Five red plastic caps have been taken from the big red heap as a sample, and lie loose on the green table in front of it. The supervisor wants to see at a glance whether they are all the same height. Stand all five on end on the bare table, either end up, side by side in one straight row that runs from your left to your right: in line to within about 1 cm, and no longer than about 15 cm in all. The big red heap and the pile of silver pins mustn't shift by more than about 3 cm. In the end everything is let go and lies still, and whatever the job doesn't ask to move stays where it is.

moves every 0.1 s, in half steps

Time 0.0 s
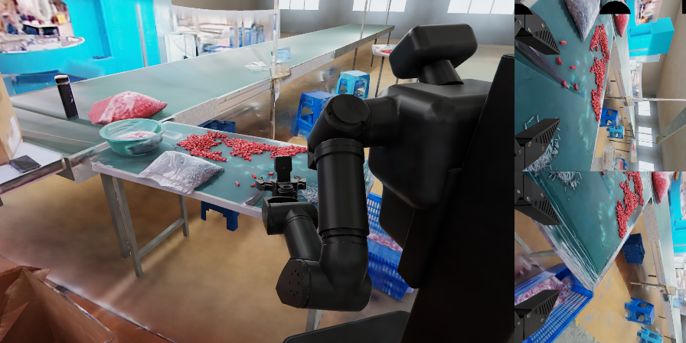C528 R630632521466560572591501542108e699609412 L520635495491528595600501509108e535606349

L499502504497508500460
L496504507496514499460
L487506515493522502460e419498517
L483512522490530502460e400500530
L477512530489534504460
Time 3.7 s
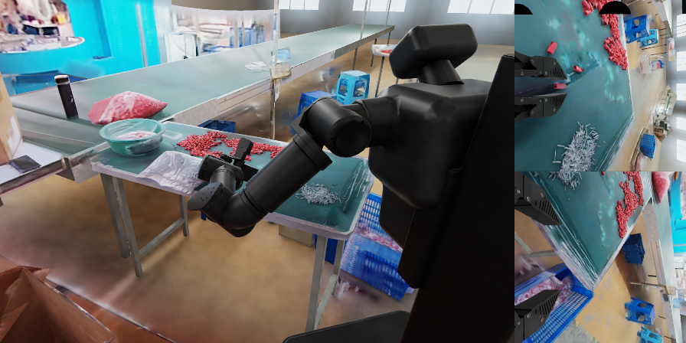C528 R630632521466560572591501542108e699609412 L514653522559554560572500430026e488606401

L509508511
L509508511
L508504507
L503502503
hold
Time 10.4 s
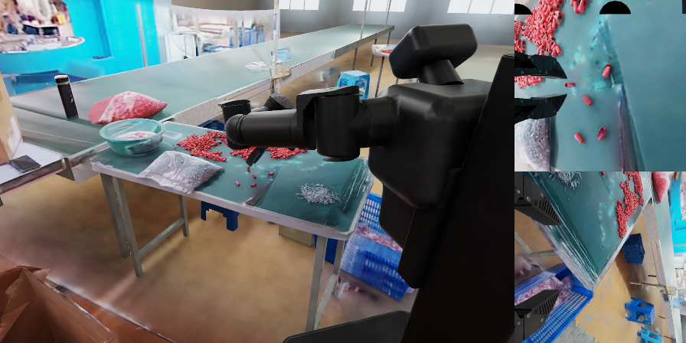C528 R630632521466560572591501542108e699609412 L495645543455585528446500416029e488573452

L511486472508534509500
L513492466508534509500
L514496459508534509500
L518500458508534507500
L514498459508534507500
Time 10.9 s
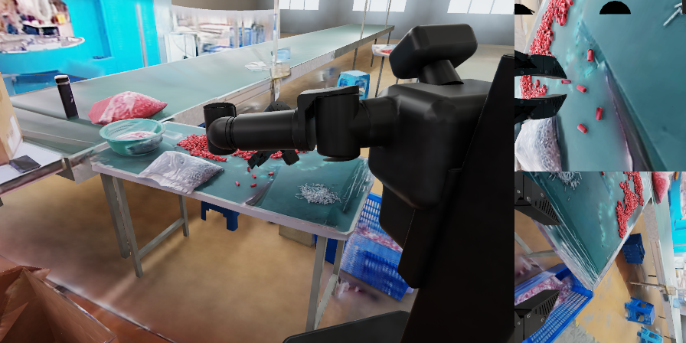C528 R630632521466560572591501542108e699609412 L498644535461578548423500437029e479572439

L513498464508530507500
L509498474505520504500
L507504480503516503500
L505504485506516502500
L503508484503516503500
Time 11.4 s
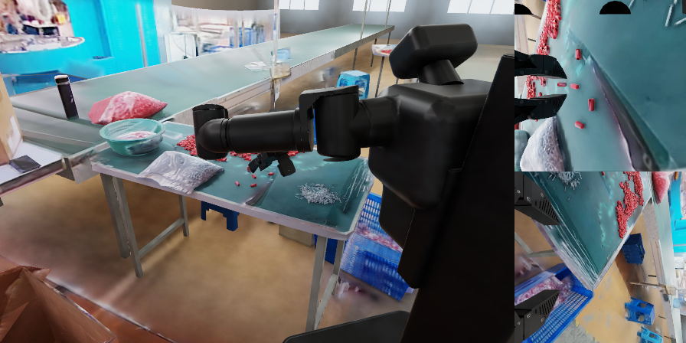C528 R630632521466560572591501542108e699609412 L500645529468575558412500452029e474570430

L502506486503514503500
L499502492503508503500
L499506492503508503500
L502508494504512501500
L498510490502510501500
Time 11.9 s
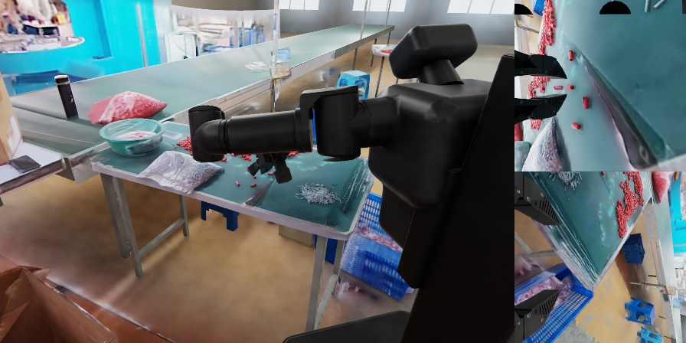C528 R630632521466560572591501542108e699609412 L501647527473573563408500461029e472570426

L498502493
hold
L497496500
L496496502
L496496502
L497496500
L497496500
L496496502
L496496502
L497496500
L497496500
L496496502
L496496502
L497496500
L497496500
L496496502
L496496502
L497496500
L497496500
L496496502
L496496502
L497496500
L497496500
L496496502
L496496502
L492508512
L487516521
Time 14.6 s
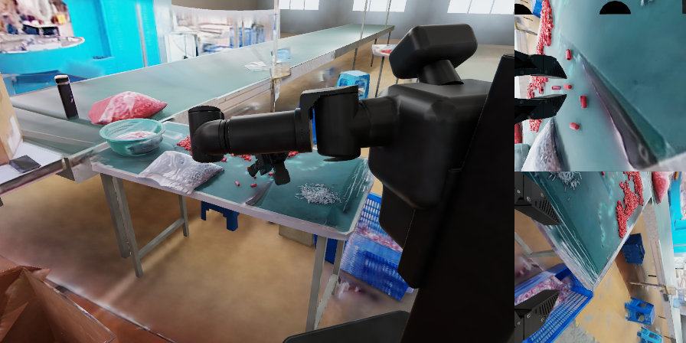C528 R630632521466560572591501542108e699609412 L501649528474572564407500463029e472570425

L490514518
L490510515
L491510516
L493508515
L494506513
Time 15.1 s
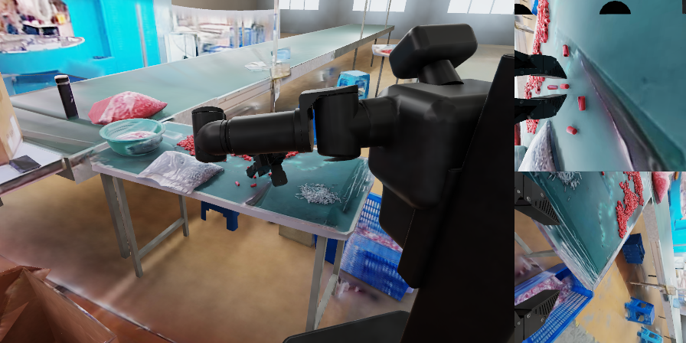C528 R630632521466560572591501542108e699609412 L499653532474572564407500462029e474572428

L496502507
L495504506502500501492
L495506509502500501492
L496508510500500500494
L496502507
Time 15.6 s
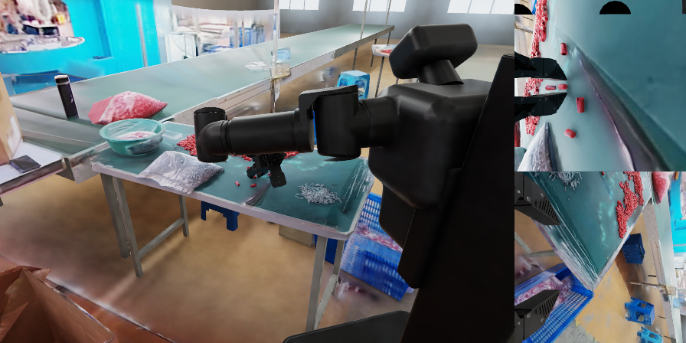C528 R630632521466560572591501542108e699609412 L498654534474572564407500463023e474573430

L497500503
hold
hold
L497498500500500500477
L497496500500500500477
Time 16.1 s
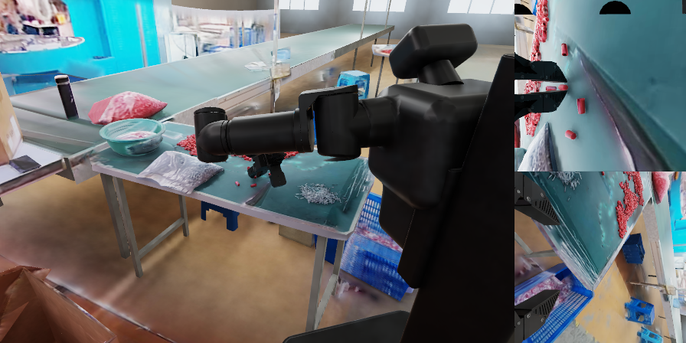C528 R630632521466560572591501542108e699609412 L498654534475572565407500463015e474573430

L496498499499498502485
L496498499499498502491
L496498499500500500491
L497498500500500500491
L497498500
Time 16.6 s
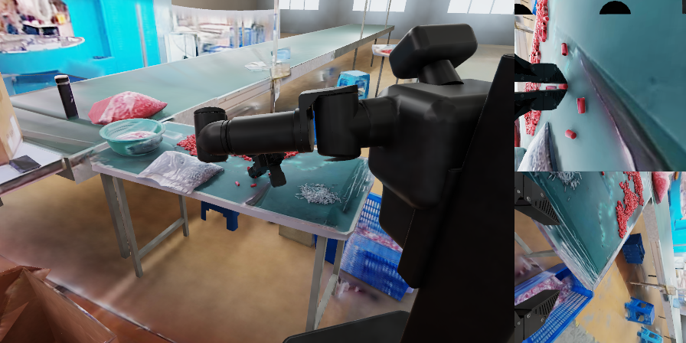C528 R630632521466560572591501542108e699609412 L498654534474572564407500463010e474573430

L496498499
L496498499
hold
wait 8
L502484501498496499491
L502470501496492499491
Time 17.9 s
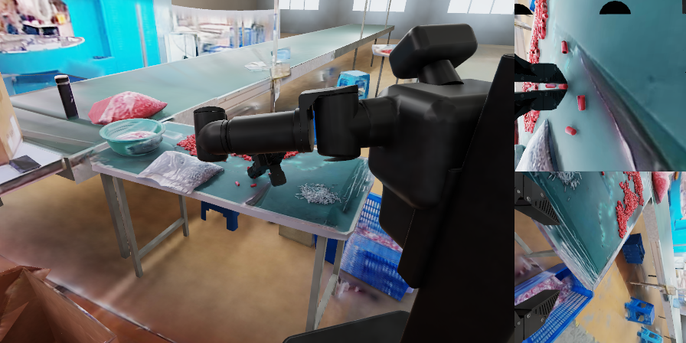C528 R630632521466560572591501542108e699609412 L497653533472574562408499460010e474572430

L502450507491482495491
L503440508485474490491
L498450514486470488491
L493470515486468488491
L492488512485468487491
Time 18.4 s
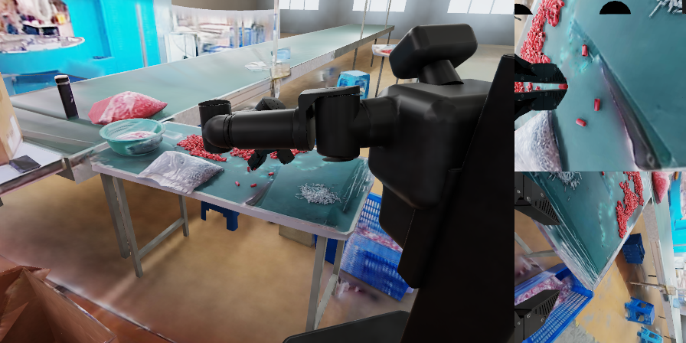C528 R630632521466560572591501542108e699609412 L497644533467585542421500438010e477569438

L491492516485468487491
L490494515486468485491
L491494513488468484491
L488496511488468484491
L490498512489466482491
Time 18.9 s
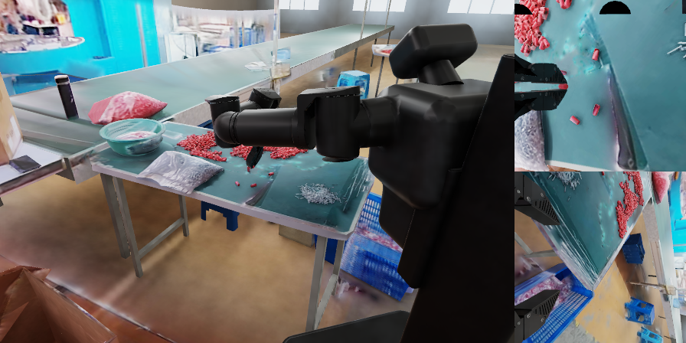C528 R630632521466560572591501542108e699609412 L495644534470593521440499420010e483569446

L490498512490466481491
L491496511490468481491
L491496511493466481491
L490498512494466479491
L491500511494468479491
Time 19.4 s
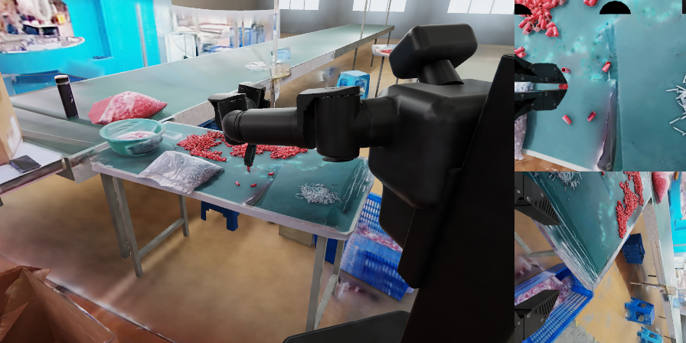C528 R630632521466560572591501542108e699609412 L492643536486599505469500405010e488569453

L491502508494466479491
L493500508496466478491
L492502506497468479491
L493502508498468477491
L493502508498466477491
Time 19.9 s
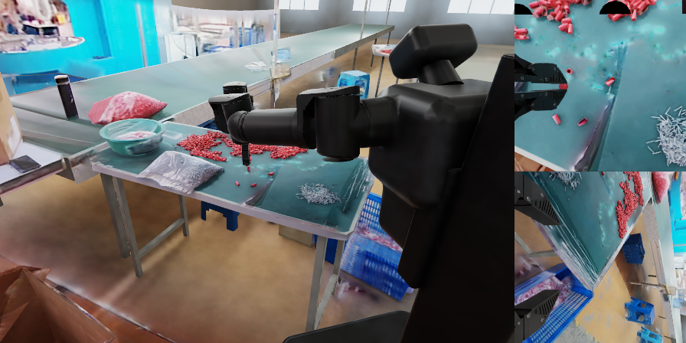C528 R630632521466560572591501542108e699609412 L490643538506600500499500400010e491570456

L492502509501466477491
L493502508501468477491
L493502508503468479491
L492502509506466478491
L491502508508466478491
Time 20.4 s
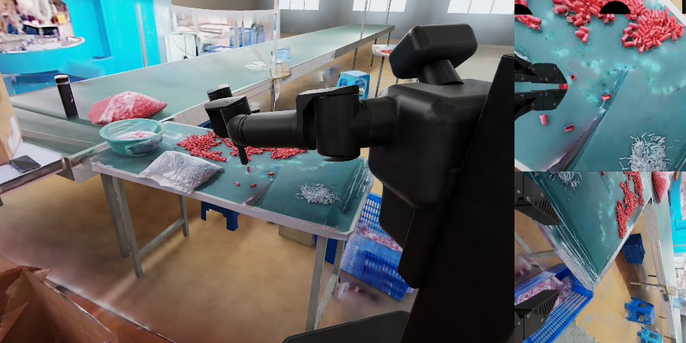C528 R630632521466560572591501542108e699609412 L488643540525597508529500404010e490572454

L489502506507466480491
L493502508507468480491
L495502509510468479491
L492502506511468481491
L490502505511468481491
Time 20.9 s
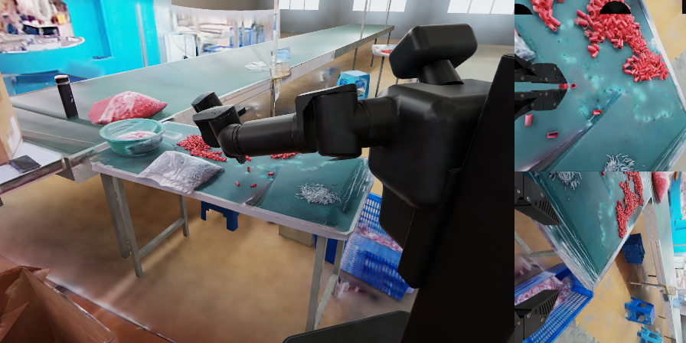C528 R630632521466560572591501542108e699609412 L486643542537590524554500416010e485576446

L493510505513470482491
L493520505514468483491
L499532502514468483491
L498534499513474485491
L501528496508482491491
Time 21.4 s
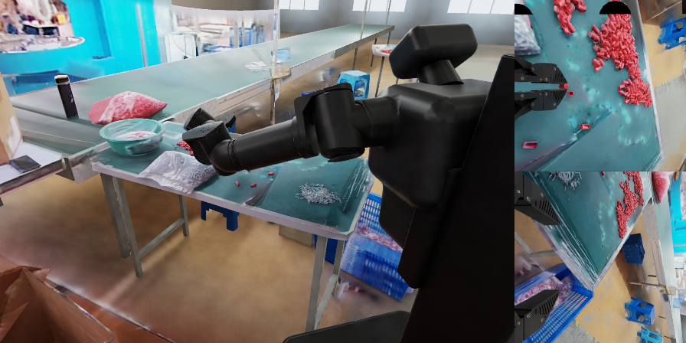C528 R630632521466560572591501542108e699609412 L485648543540579547576500435010e480583433

L500522497505488497491
L503518500505492497491
L501518498503494497491
L498516499503494497491
L499510502504494498491
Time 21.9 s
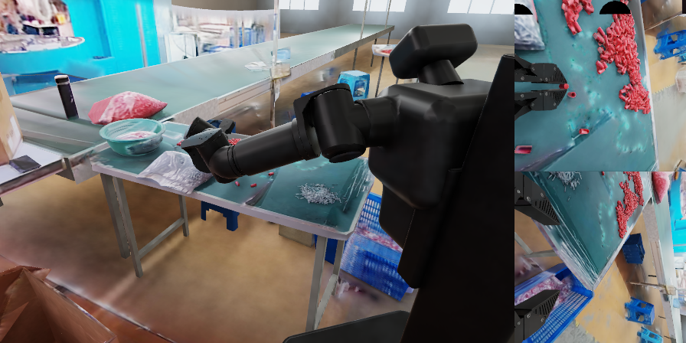C528 R630632521466560572591501542108e699609412 L485652543539575553580500441010e480586430

L498514499
L501514498
L500512500
L502506501
L502504501
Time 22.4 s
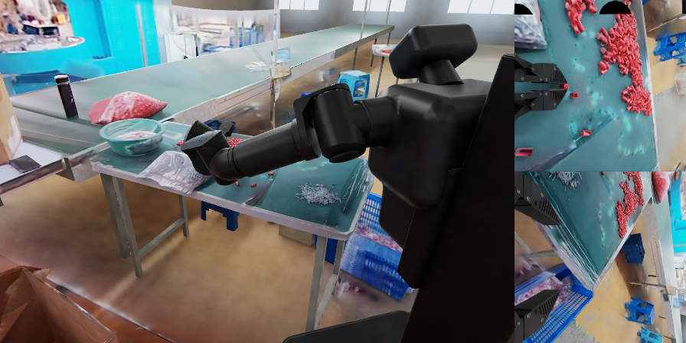C528 R630632521466560572591501542108e699609412 L485654543538575554581501441010e480587429

hold
hold
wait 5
L500500500500500500514
L500500500498500499513
L500486500501502498510
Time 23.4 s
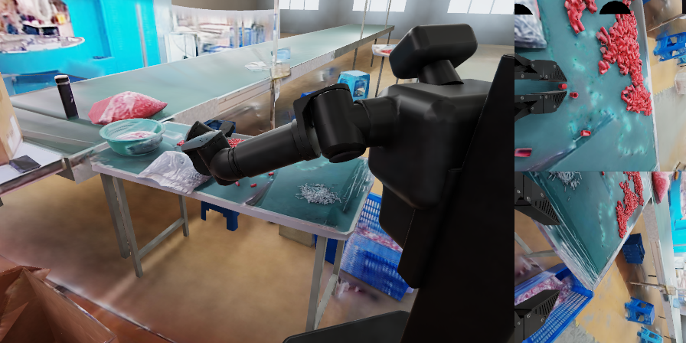C528 R630632521466560572591501542108e699609412 L485654543539575554581500441019e480587429

L500470500501504498500
L508450497508512494509
L517438496515518489509
L536460486515518489507
L554482478512516489500
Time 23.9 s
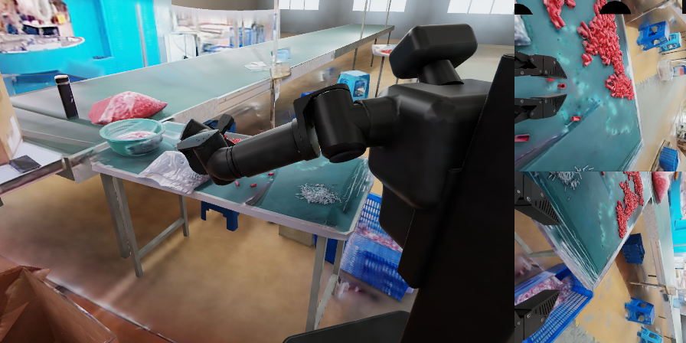C528 R630632521466560572591501542108e699609412 L491644542551566555573501431029e478586426

L554494478508514491500
L547504480507512492500
L545510481507510492500
L540514482505508494500
L532508485504508495500
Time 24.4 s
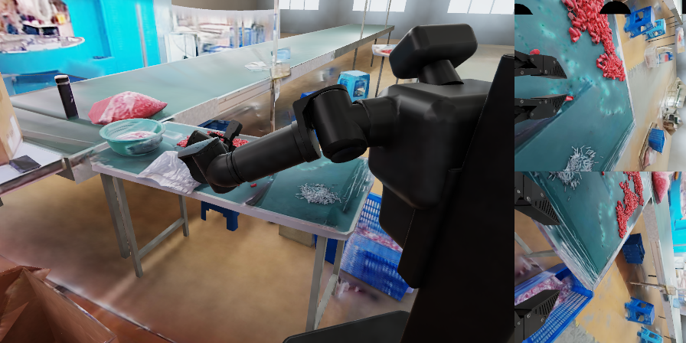C528 R630632521466560572591501542108e699609412 L503645537560560553566500425029e479589422

L525506490504506495500
L521504491504504495500
L518506494503504497500
L514506496503504497500
L514506496503504497500
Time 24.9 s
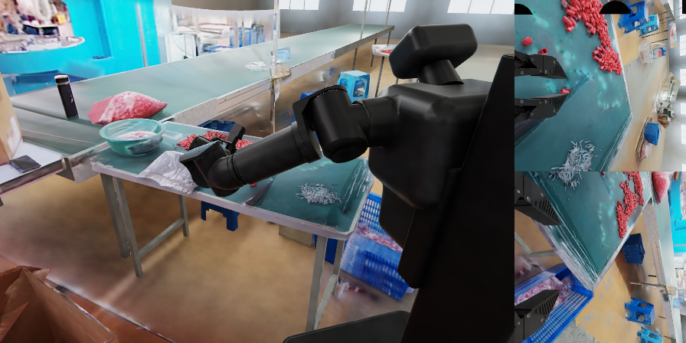C528 R630632521466560572591501542108e699609412 L507647536564556553563501422029e479591422

L512510492501504496500
L514508493501506496500
L510508495
L504504498
hold
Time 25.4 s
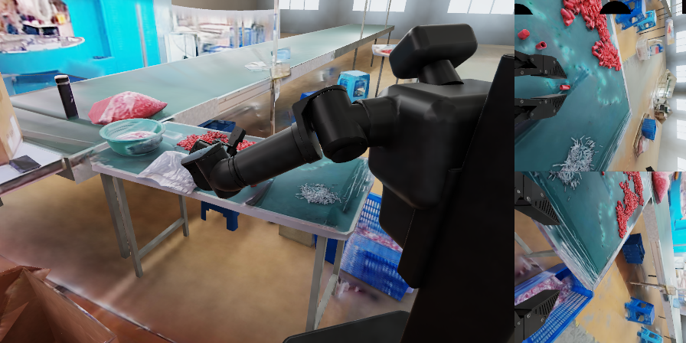C528 R630632521466560572591501542108e699609412 L509648535566554552561500421029e481593422

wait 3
L513508506
L521516513500498500500
L519514514
L513510509500496500500
L511510509
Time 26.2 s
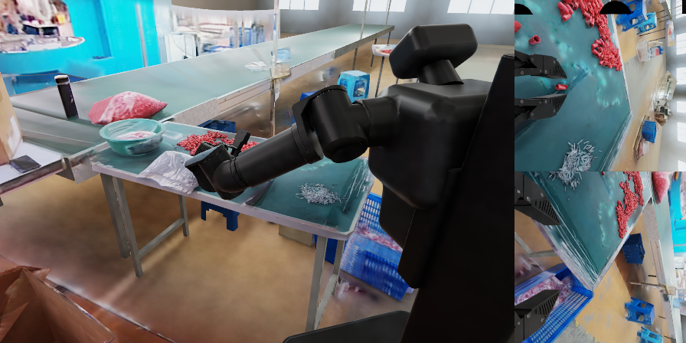C528 R630632521466560572591501542108e699609412 L513651537565554553562501422029e482594424

L513510506
L510510506
L508508509500498500492
L508506509500498500492
L508506509500498500494
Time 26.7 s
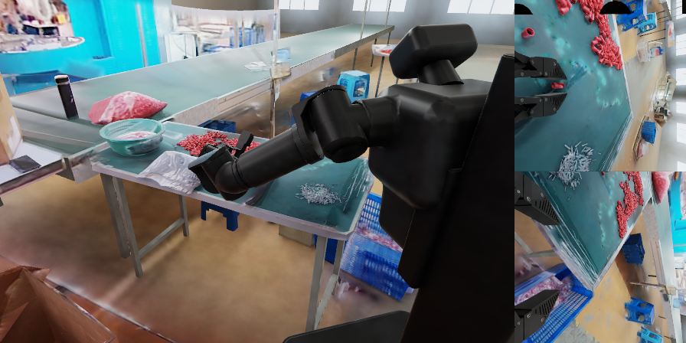C528 R630632521466560572591501542108e699609412 L516653539565554553563500422024e484596425

L503504505
hold
hold
hold
L499500502500500500477
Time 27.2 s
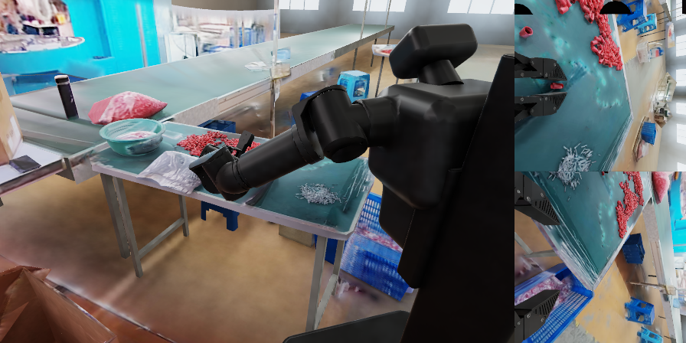C528 R630632521466560572591501542108e699609412 L517654539565554554563500423019e484596425

L499500502500500500477
L500500500500500500485
L500500500500500500491
L500500500500500500491
L500500500500500500491
L500486500497504503491
L500472500495506506491
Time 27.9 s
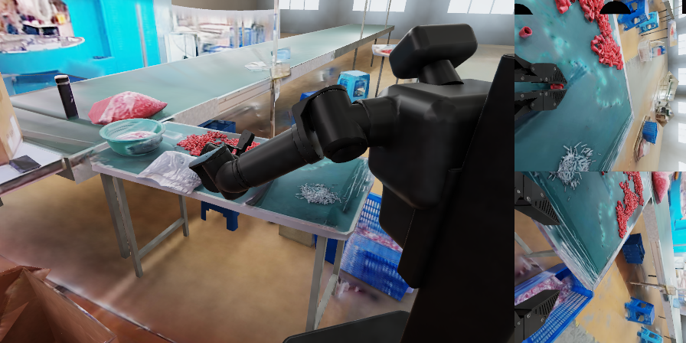C528 R630632521466560572591501542108e699609412 L517653539565556552562500422010e484595427

L496450502490514515491
L496440502485520524491
L494446510488522526491
L491468511488522526491
L489488509485522527491
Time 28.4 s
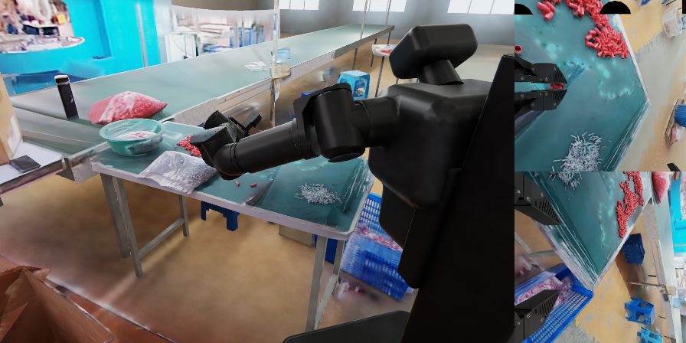C528 R630632521466560572591501542108e699609412 L515644539558575531547500412010e483586436

L488492511486522528491
L487494512489520528491
L487496512489520528491
L486496509491522529491
L486496509491522529491
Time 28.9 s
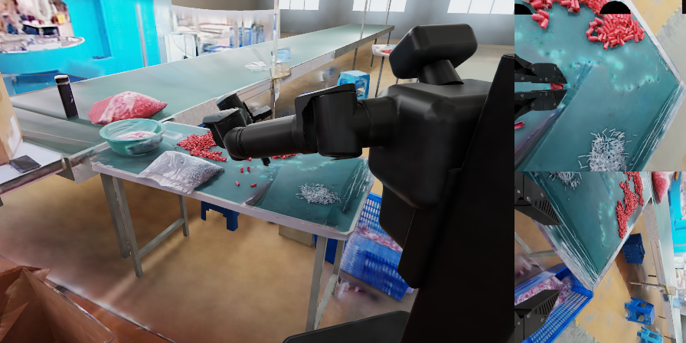C528 R630632521466560572591501542108e699609412 L511644541540591512528500404010e489579450

L485496511492522530491
L486496509494522532491
L486496509495522530491
L486498509495522530491
L485498508497522531491
